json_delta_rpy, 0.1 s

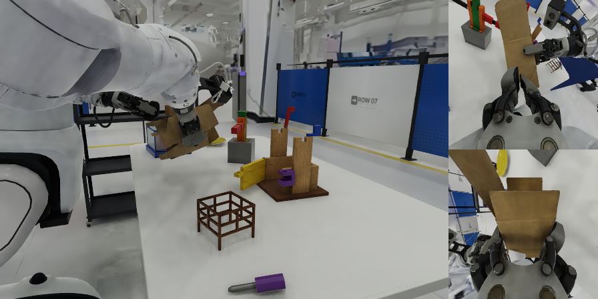R 334 6 137, 27 74 -62, 19 -67 -71, 94. L 259 92 172, 77 -58 -25, -42 -77 49, 0. Camera 161 -746 267, 33 91 -24, 94 -34 0

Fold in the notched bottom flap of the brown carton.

{"right": {"position": {"x": 3.8, "y": -2.7, "z": 2.4}, "rotation": {"roll": 6.9, "pitch": 0.0, "yaw": -4.6}, "grip": 0.51}, "left": {"position": {"x": 4.1, "y": 0.8, "z": 8.4}, "rotation": {"roll": 3.1, "pitch": -7.1, "yaw": -2.7}}}
